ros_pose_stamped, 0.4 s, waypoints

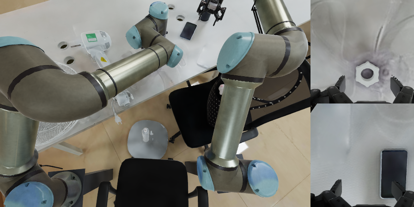R 837 -399 121, 0 0 -100, 49 87 0, 87. L 618 -74 57, 0 0 -100, 100 4 0, 80. Camera 92 2 767, 35 -7 -93, -9 -100 4
right_pose: {position: {x: 0.8374, y: -0.3992, z: 0.1208}, orientation: {x: -0.251, y: -0.968, z: 0.002, w: 0.000}}
right_gripper: {position: 0.0872}
left_pose: {position: {x: 0.6182, y: -0.0742, z: 0.0567}, orientation: {x: -0.692, y: -0.721, z: 0.000, w: 0.001}}
left_gripper: {position: 0.0805}

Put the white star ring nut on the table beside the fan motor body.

right_pose: {position: {x: 0.8378, y: -0.4000, z: 0.1204}, orientation: {x: -0.254, y: -0.967, z: 0.002, w: -0.003}}
right_gripper: {position: 0.0876}
left_pose: {position: {x: 0.6188, y: -0.0751, z: 0.1235}, orientation: {x: -0.693, y: -0.721, z: 0.001, w: -0.001}}
left_gripper: {position: 0.0801}
